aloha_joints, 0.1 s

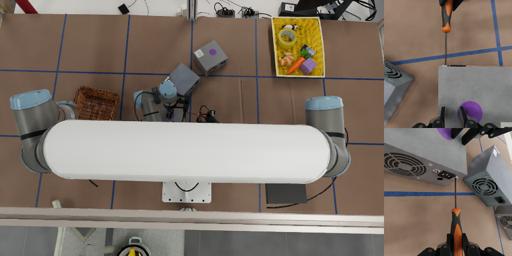R joints 4 -71 108 -68 55 -3, 320 -103 70, 60 18 -78, 80 -12 59, 23. L joints -24 -127 -103 -84 -106 26, 345 93 99, 0 0 -100, -99 16 0, 27. Camera -147 -9 1627, 25 -1 -97, 1 -100 1
[-0.420, -2.212, -1.805, -1.468, -1.850, 0.446, 0.30, 0.064, -1.240, 1.879, -1.183, 0.964, -0.055, 0.26]

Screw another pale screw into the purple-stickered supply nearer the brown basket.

[-0.420, -2.209, -1.804, -1.465, -1.851, 0.447, 0.31, 0.236, -1.215, 1.912, -1.210, 1.444, -0.045, 0.00]
